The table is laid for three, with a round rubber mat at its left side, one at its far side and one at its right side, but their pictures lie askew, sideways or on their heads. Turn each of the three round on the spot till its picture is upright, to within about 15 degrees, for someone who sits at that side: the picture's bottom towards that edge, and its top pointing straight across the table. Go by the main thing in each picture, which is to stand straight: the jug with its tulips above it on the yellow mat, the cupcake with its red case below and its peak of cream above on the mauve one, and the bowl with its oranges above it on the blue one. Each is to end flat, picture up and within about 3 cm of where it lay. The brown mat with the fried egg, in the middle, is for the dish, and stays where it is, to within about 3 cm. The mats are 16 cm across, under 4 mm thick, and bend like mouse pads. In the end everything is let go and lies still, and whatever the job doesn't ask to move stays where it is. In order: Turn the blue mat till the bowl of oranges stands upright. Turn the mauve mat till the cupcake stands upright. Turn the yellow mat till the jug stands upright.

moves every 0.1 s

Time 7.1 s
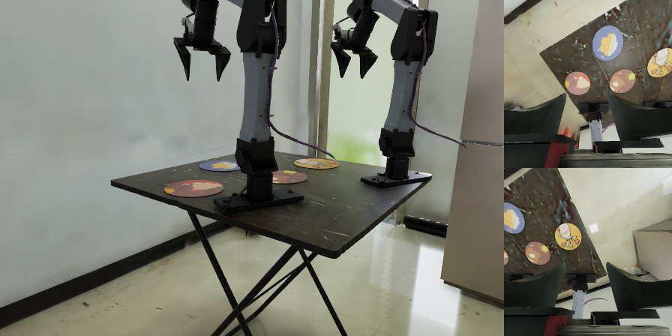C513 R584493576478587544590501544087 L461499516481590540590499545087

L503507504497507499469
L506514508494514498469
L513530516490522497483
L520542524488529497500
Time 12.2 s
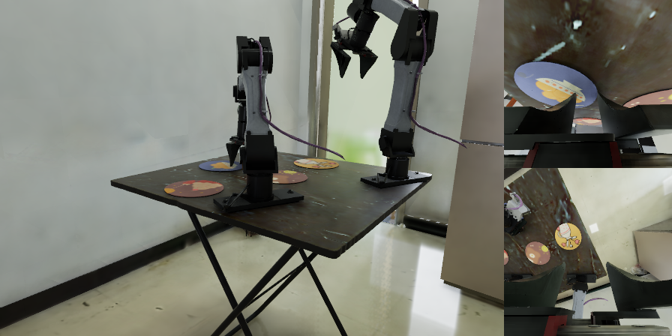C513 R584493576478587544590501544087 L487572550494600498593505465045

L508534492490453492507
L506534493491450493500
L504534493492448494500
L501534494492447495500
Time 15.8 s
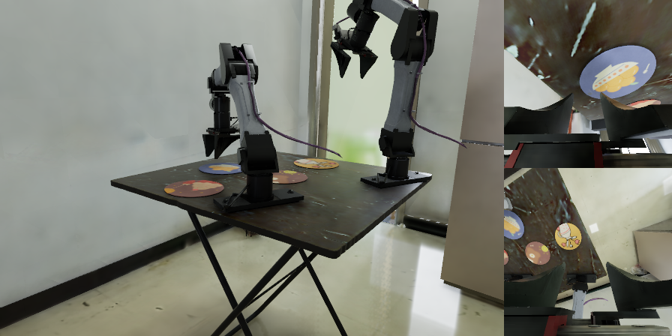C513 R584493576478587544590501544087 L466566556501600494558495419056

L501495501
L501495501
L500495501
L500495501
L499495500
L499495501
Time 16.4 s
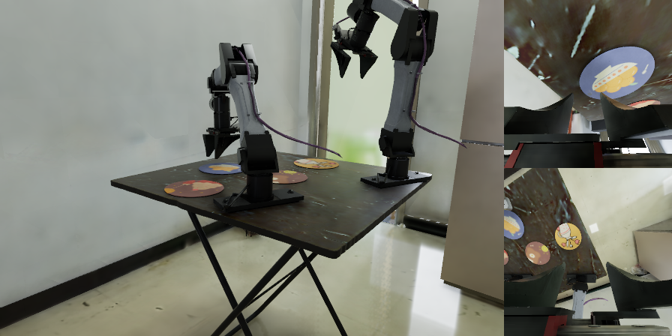C513 R584493576478587544590501544087 L467565556502600495558495419056

L499496500
L499498500
hold
hold
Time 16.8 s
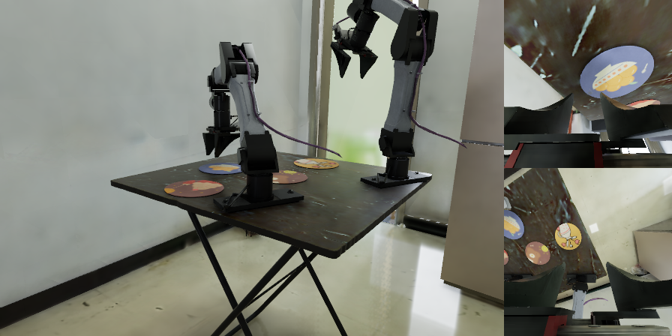C513 R584493576478587544590501544087 L466564557502600496558495419056

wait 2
L501507499
L502513498
L502517499
L501517499
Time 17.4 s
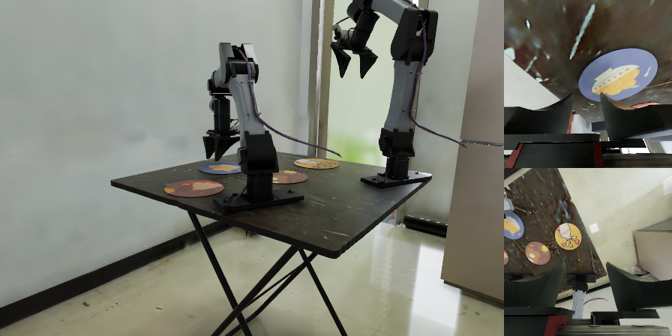C513 R584493576478587544590501544087 L467568556502600496558496419056

L501513501
L501512500
L504521497497500498500
L508531493495500496500
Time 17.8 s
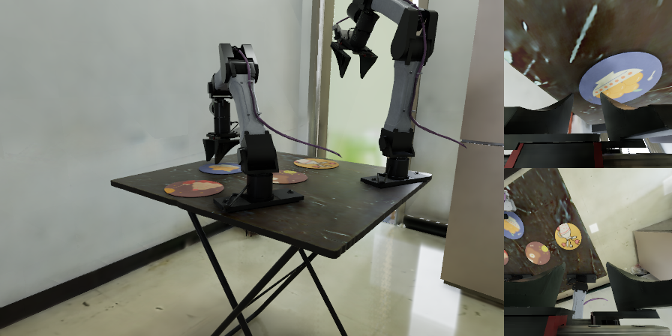C513 R584493576478587544590501544087 L467570556502600496558496419056

L511539490492500494500
L513545487490500493500
L512541488491500494495
L512540487491500494495
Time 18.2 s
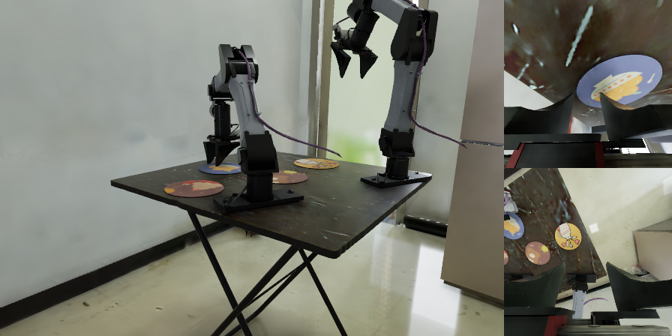C513 R584493576478587544590501544087 L467572555503600495558495419054

L514540485491500493494
L514539484490500493494
L514539484490500493494
L513539486491500494494
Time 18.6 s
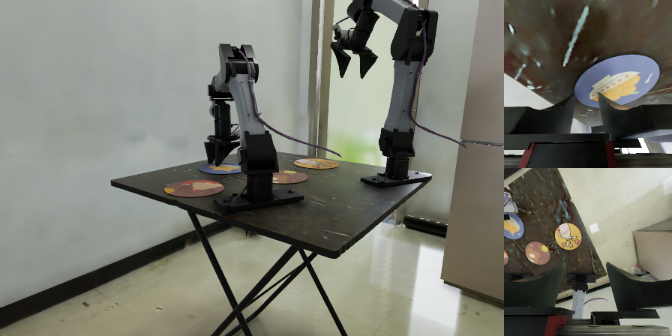C513 R584493576478587544590501544087 L468572555504600495559494419047

L511539486491493495494
L509539486490487495495
L505539485490474496495
L502539485490463497507
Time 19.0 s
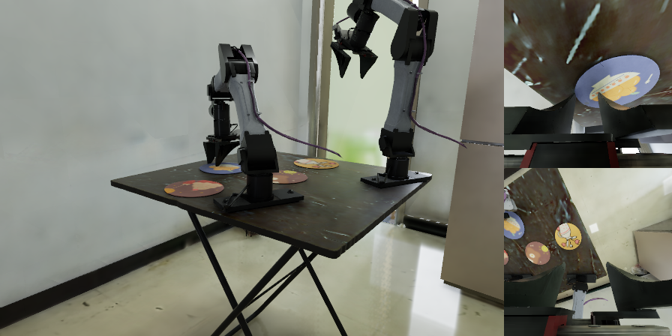C513 R584493576478587544590501544087 L467572555503600496568495427046

L500539484489456498500
L499539483489453498500
L498538482489452499500
L498538481489452499500
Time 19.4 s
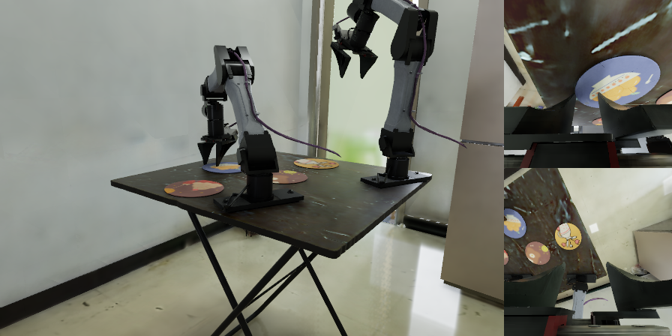C513 R584493576478587544590501544087 L465572554504600497593495463046

L497538480489451500500
L497538479489451501500
L498538479488458501500
L500538480489465501500
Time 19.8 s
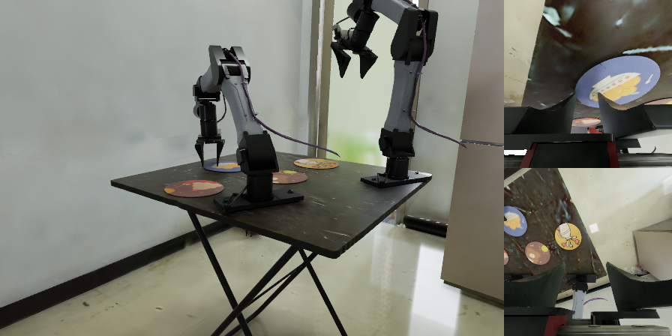C513 R584493576478587544590501544087 L463572552506600498600494506046

L500537483489477501500
L501537484489486500500
L501537486489492500500
L501537486490495500500
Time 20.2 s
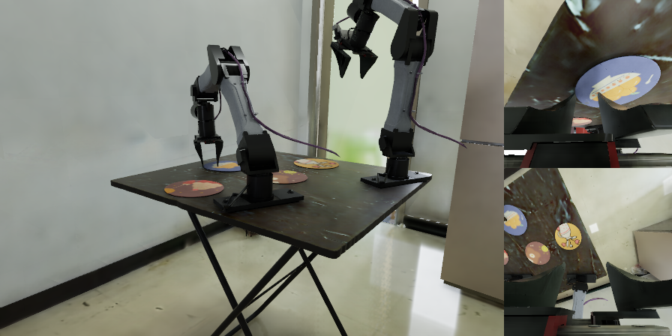C513 R584493576478587544590501544087 L462572551506600498598494519046

L501537487490496500500
L501537487490497500500
L501537486490497500500
L501537487490497500500
L499516493495499501514
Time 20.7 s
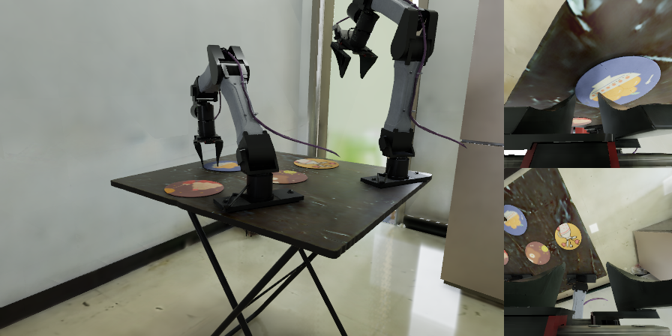C513 R584493576478587544590501544087 L462572551506600498598495520048

L498495499501500502511
L498487499500500501506
L499479500
L498476500501495501500
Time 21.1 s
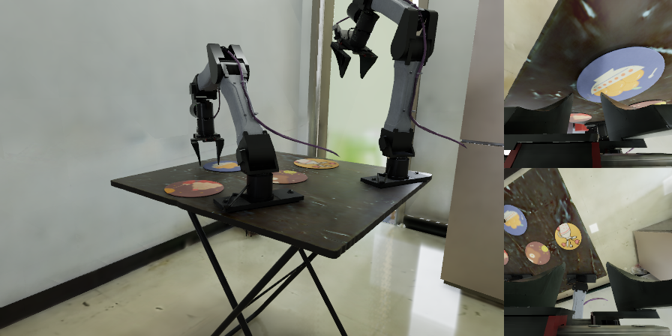C513 R584493576478587544590501544087 L461569549506600496598495521057

L495475504504490503500
L495469490503477503500
L495464477502466503500
L495468458500457503500
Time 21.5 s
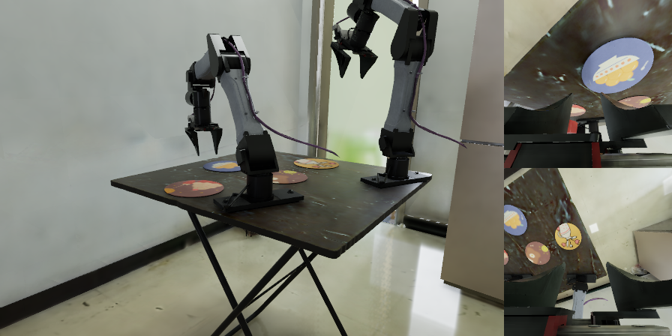C513 R584493576478587544590501544087 L459559545504600501591496541057

L495476445498452502500
L495490439497451502500
L494500439497451502500
L494509440496451502500
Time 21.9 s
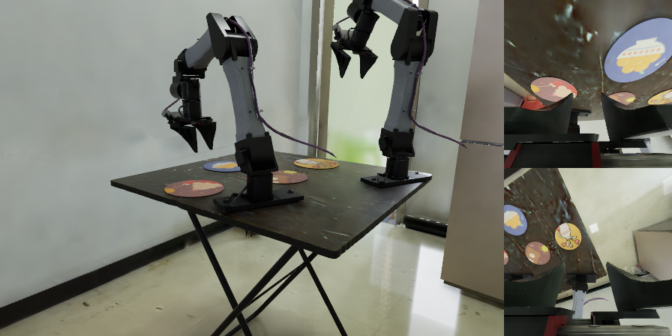C513 R584493576478587544590501544087 L457554523504600501561497579057

L494516439496451502500
L494522449496453502500
L495525458495455501500
L497523474495464501500
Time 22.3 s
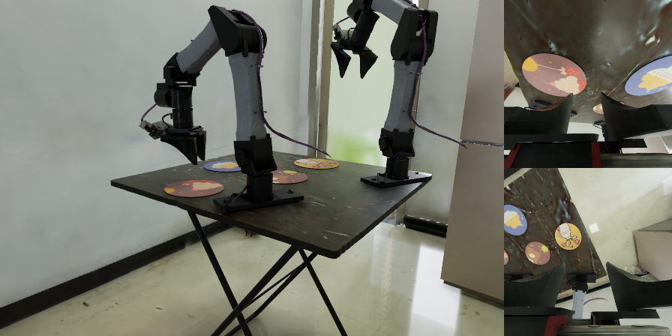C513 R584493576478587544590501544087 L455559505503600501518498598057

L498520483495472501500
L497513492496483501500
L497507496497490502500
L496505498497494502500
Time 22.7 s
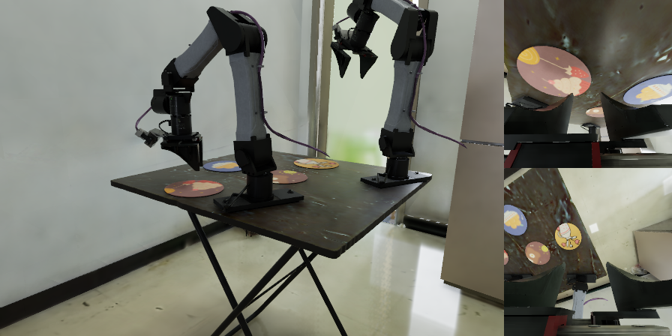C513 R584493576478587544590501544087 L455562503503600500501500600057

L497504497497496502500
L497504497497498501500
L497504497497498501500
L497504497497499501500
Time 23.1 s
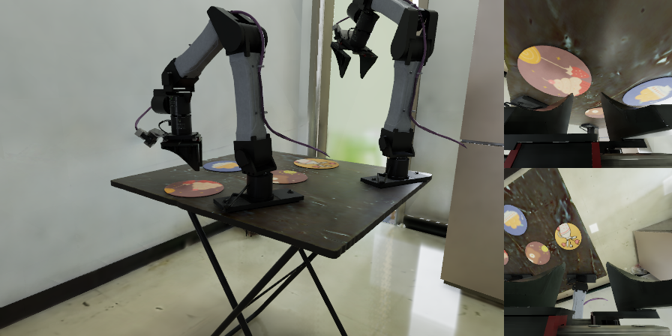C513 R584493576478587544590501544087 L454563502502600500499500600057

L498504498
L499504498
L500503499
L501503500
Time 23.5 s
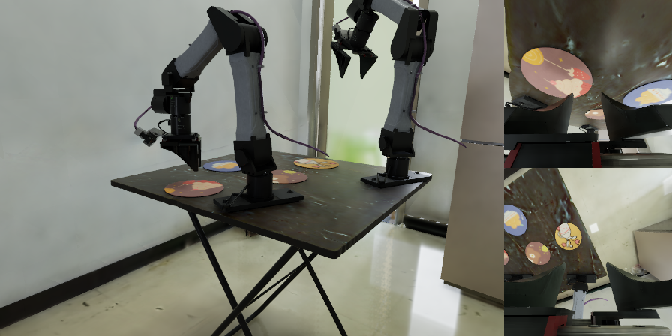C513 R584493576478587544590501544087 L453563502501600498498502600057

L501503500
L501502500
hold
hold
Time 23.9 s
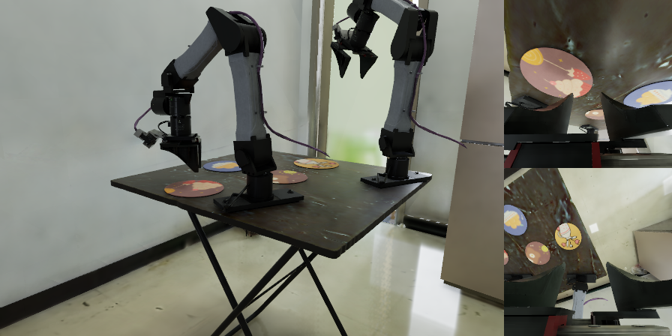C513 R584493576478587544590501544087 L454563502501600498498502600057

hold
L501509500
L501518499
L503521497
L504519496
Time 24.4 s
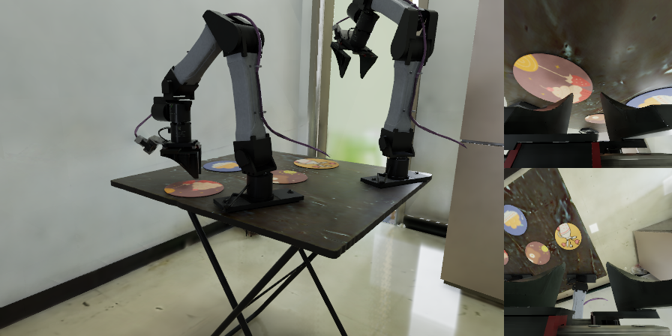C513 R584493576478587544590501544087 L453569502501600498498502600057

L502513498
L501509499
L503510497499500499500
L505512495498500498500
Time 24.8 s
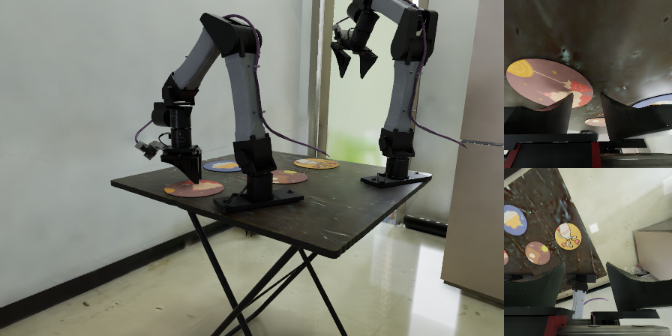C513 R584493576478587544590501544087 L453572502501600498498502600057

L507514493497500497500
L508517492496500496500
L509517490496500496495
L509517489496500496495
L509516487495500496494
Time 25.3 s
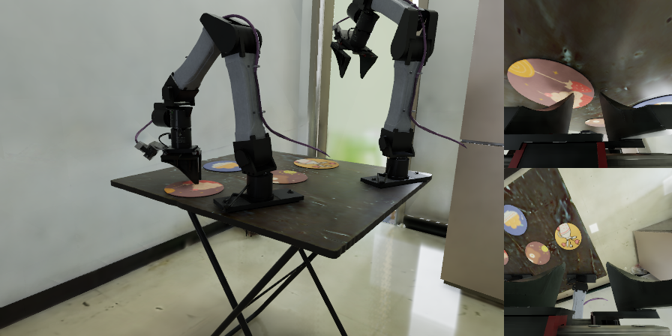C513 R584493576478587544590501544087 L454572501501600497498503600053

L509516485495500496494
L509516486495500496494
L509516487496500496494
L510516489496507496494
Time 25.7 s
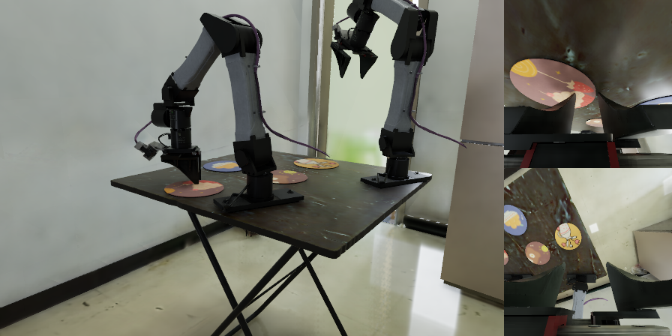C513 R584493576478587544590501544087 L454572500501600497498503600045

L512516491497514495494
L516516493497528495494
L518516494498539494494
L521516494498547494495
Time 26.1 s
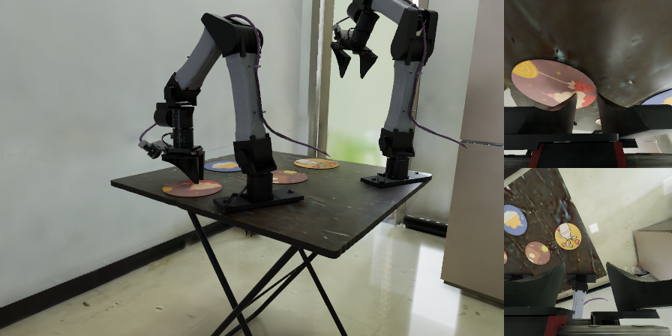C513 R584493576478587544590501544087 L455572501501600497521503598041

L523516493499550493495
L524516492499551493507
L525516490500552492500
L526516489500552492500
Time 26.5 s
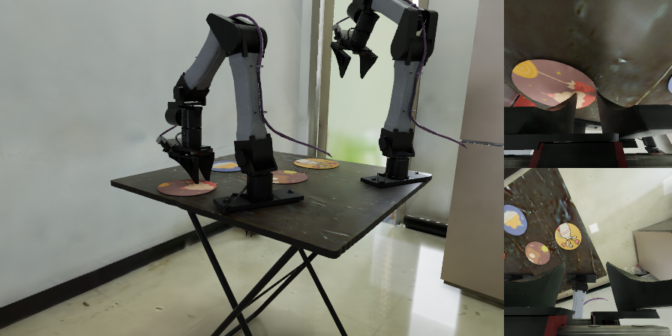C513 R584493576478587544590501544087 L459572501498600497564504577041

L526515488500552491500
L526515486500553490500
L527516484500553489500
L527516482500553489500
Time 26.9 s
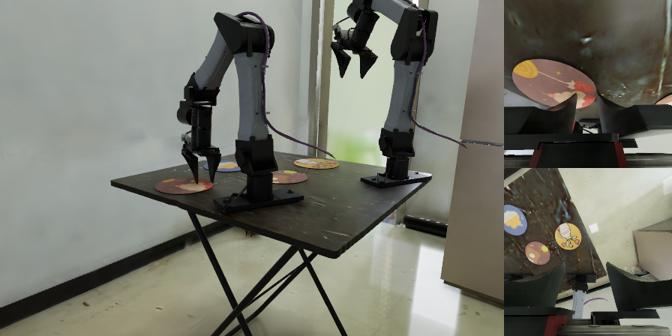C513 R584493576478587544590501544087 L463572500496600499593504536041

L527516480499552488500
L526516481498545487500
L525516481498538487500
L524516484497526488500
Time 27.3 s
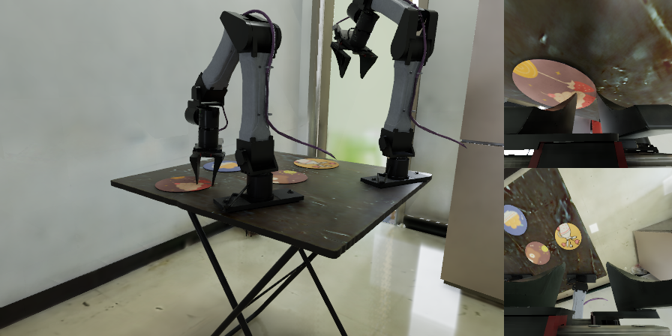C513 R584493576478587544590501544087 L465572497496600500600504496041

L524516486497516488500
L513505492498509494516
L501494497499506500516
L503486496499505500510
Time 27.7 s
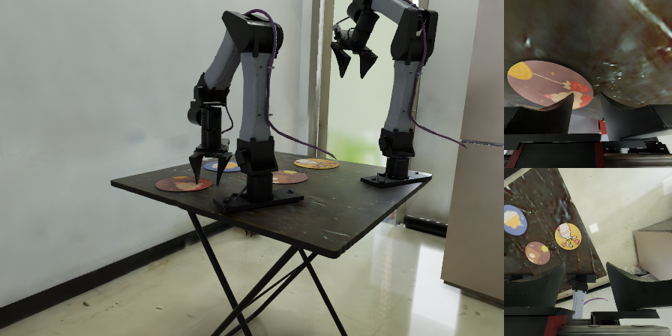C513 R584493576478587544590501544087 L467572496498600499599502487055

L501478498500504501500
L499475500501498501500
L493475508504492503500
L487474507505478503500
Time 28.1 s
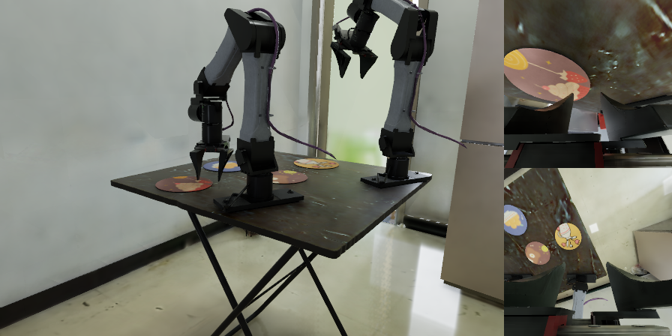C513 R584493576478587544590501544087 L468567494500600495600500490056

L483472501505466502500
L476473495505454502500
L472476491505448501500
L470484488504445500500
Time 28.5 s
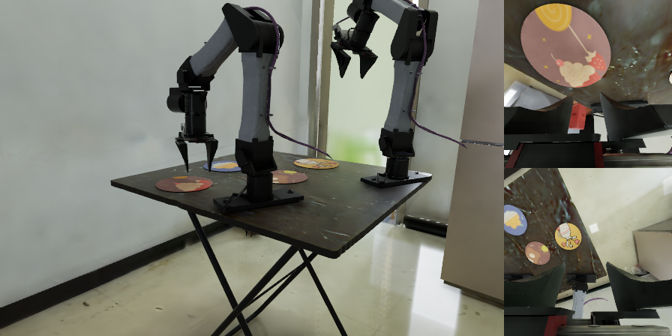C513 R584493576478587544590501544087 L459561489500600496593501537056

L469492486504444499500
L471499487505444499500
L473502489506444499500
L478504495506449499500
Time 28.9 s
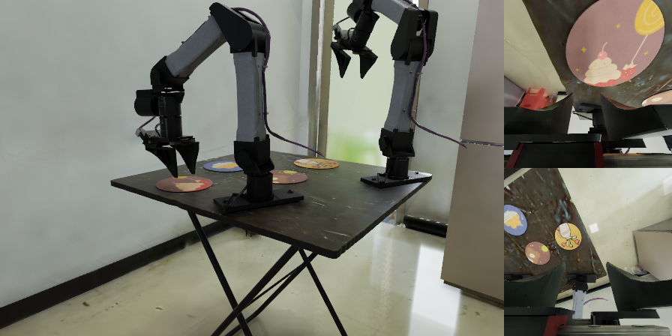C513 R584493576478587544590501544087 L449562481504600496556501583056

L480505500507453501500
L485503505506464502500
L489501507506472502500
L494499508505483501500
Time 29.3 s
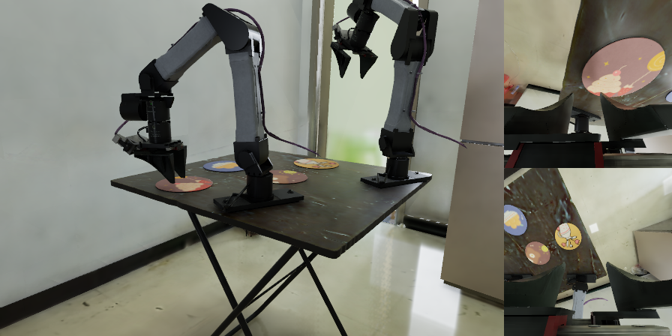C513 R584493576478587544590501544087 L444565479503600500523500597056

L496498508504490500500
L497498507504495500500
L497498506504497500500
L497497506504498501500
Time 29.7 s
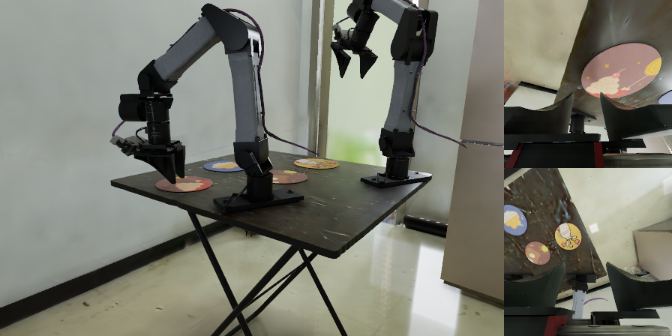C513 R584493576478587544590501544087 L444565479503600501518499598056

L497497506504499501500
L497497505503499501500
L497497503
L496497502
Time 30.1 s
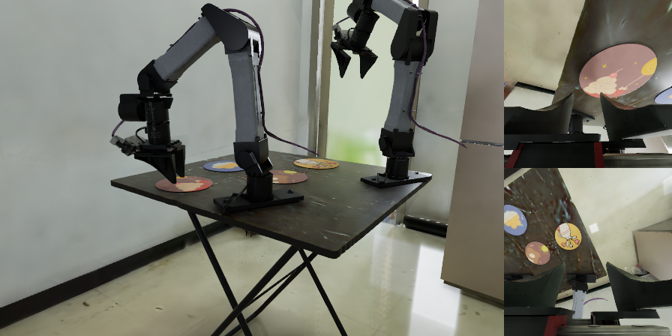C513 R584493576478587544590501544087 L444565480504600503517496599056

L496497501
L497497501
L497498501
L498498500
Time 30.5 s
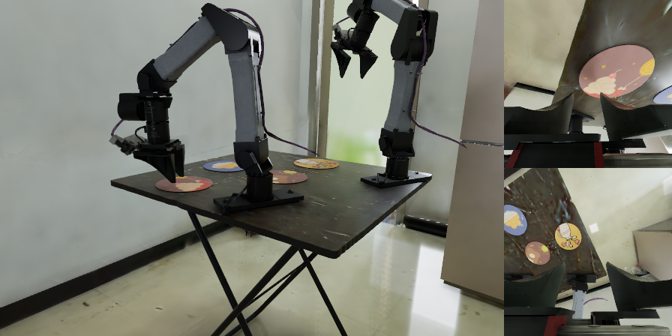C513 R584493576478587544590501544087 L444565481503600504517496599056

L498499500
hold
hold
L499506501
L498514502
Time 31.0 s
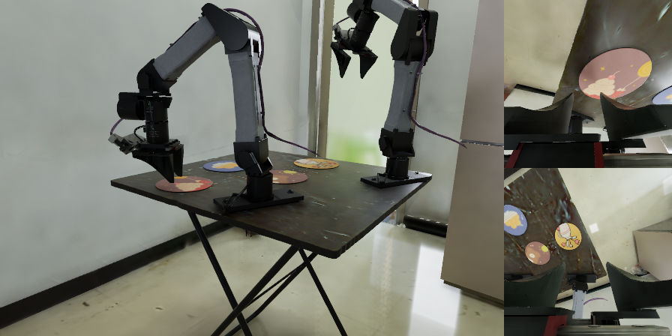C513 R584493576478587544590501544087 L442565481500600505517495598056

L501518500
L508522498498501496500
L513521496497501494500
L515520495497501494500
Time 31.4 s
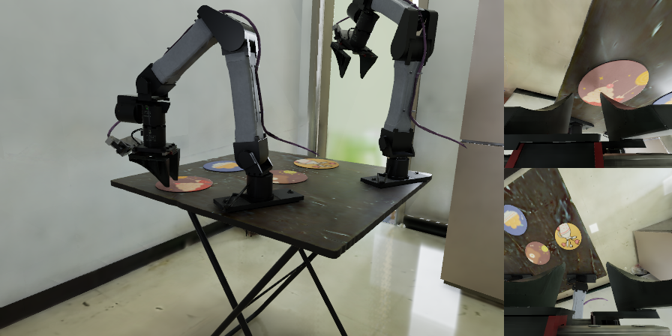C513 R584493576478587544590501544087 L439568482497600506517495598056

L517521492495501493500
L520523488493501492500
L522524484491501491500
L522524482490501492500
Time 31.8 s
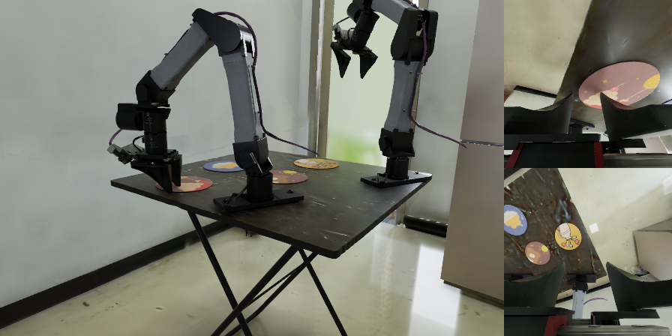C513 R584493576478587544590501544087 L441572481501600504517496599056

L518519486491501494495
L518518488492501494495
L518518489492501494494
L518518489492501494494
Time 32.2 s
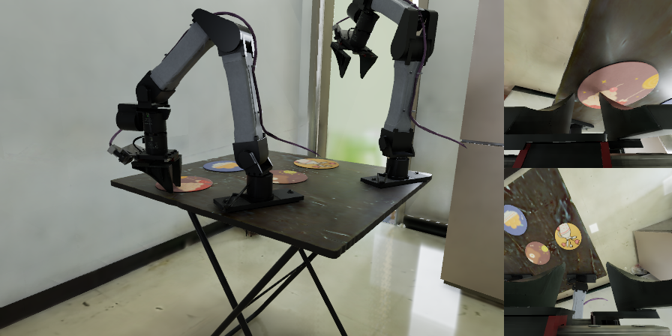C513 R584493576478587544590501544087 L441572482501600505516495599050

L518517488492501494494
L517517487492502494494
L516517488492509494494
L514517489492516494494
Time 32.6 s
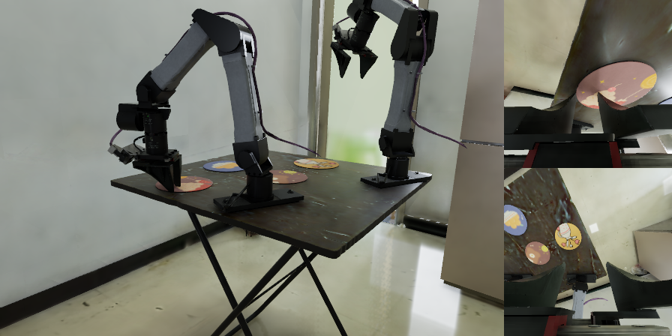C513 R584493576478587544590501544087 L441572483501600506517494598044

L511517492492529494495
L509517495493541494495
L508517498494548493507
L509518500495551493500
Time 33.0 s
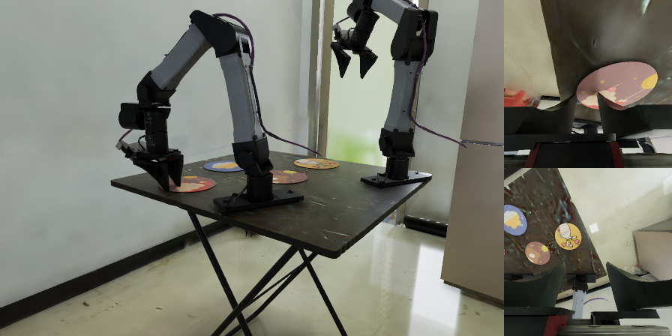C513 R584493576478587544590501544087 L441572485502600504550496587044

L511518501496552493500
L512518503497553493500
L514519504497553492500
L515519504497553492500
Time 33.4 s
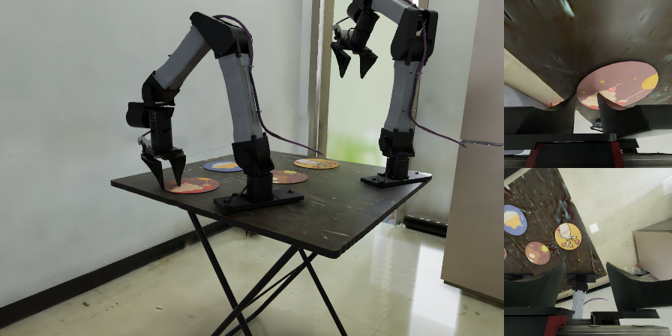C513 R584493576478587544590501544087 L441572488502600502585497553043

L517519504498553492500
L519519504498553491500
L522520504499553491500
L524520503499553491500
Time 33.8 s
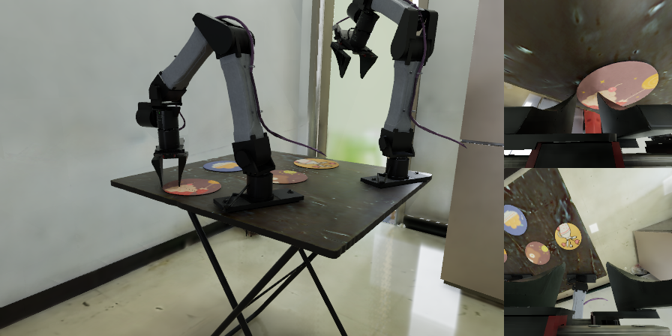C513 R584493576478587544590501544087 L442572491504600500600496506043

L525520501499547491500
L526520500499540490500
L524520497499527490500
L523520495498517491500
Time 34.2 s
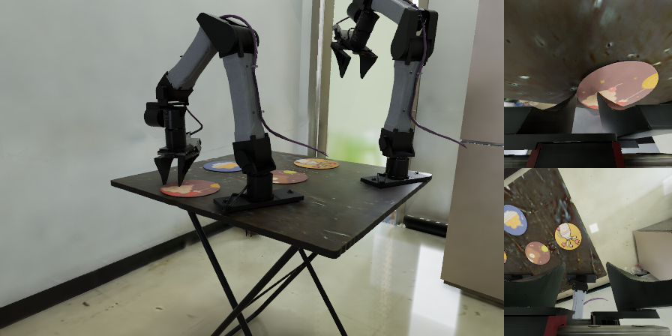C513 R584493576478587544590501544087 L444572492504600500596496474043

L522520494498510491500
L522520494498507491500
L522520493498506491500
L522520493498506491500
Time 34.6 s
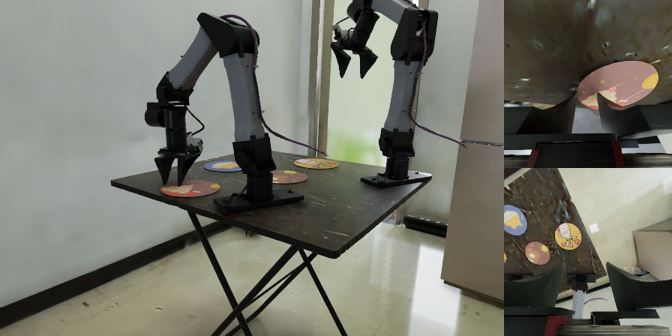C513 R584493576478587544590501544087 L444572492504600500596496471043

L522520493498506491500
L522520493497505491500
L522520493497505491500
R496507501497493498469 L509508497497502496514
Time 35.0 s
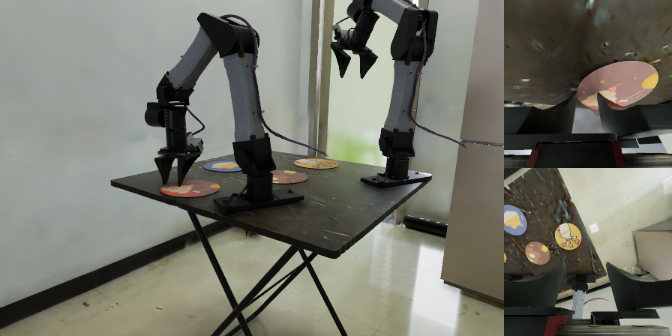C513 R584493576478587544590501544080 L444572493504600500595496470045

R493513501494486497469 L497496501497500501514
R484530504491476494483 L497487501497500500509
R475543505489469493500 L496480502
R466555505488465492500 L500480501499498499500
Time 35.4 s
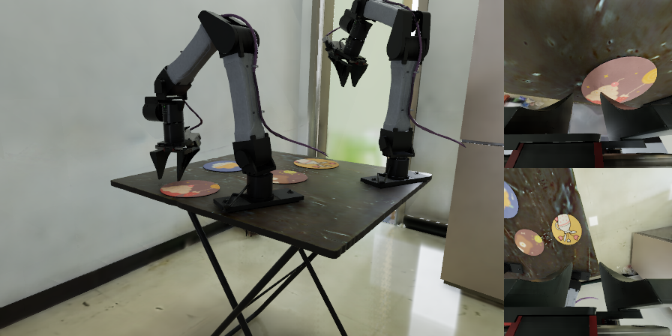C513 R579503578477592531579499561056 L442567494503600500595497470056

R463562507489464492500 L503480501501495499500
R462565507490466492500 L509468505505490499500
R463565505491467492500 L513454510509486499500
R464565505492468491500 L516440518513482500500
